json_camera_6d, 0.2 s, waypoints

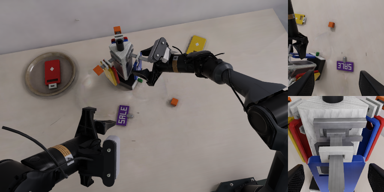R -12 -116 728, -83 -10 55, 34 -87 36, 78. L -80 95 484, 45 -14 88, -8 98 20, 57. Camera 764, 0 -38 -92
{"right": {"position": [-0.012, -0.116, 0.728], "rotation": [-0.440, -0.483, -0.757, 0.337, -0.870, 0.359], "gripper": 0.078}, "left": {"position": [-0.080, 0.095, 0.484], "rotation": [0.888, 0.164, -0.430, -0.084, 0.976, 0.199], "gripper": 0.057}}

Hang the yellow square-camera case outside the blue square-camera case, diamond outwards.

{"right": {"position": [0.000, -0.115, 0.720], "rotation": [-0.440, -0.484, -0.756, 0.338, -0.870, 0.359], "gripper": 0.081}, "left": {"position": [-0.080, 0.075, 0.492], "rotation": [0.897, 0.051, -0.438, 0.032, 0.983, 0.181], "gripper": 0.055}}
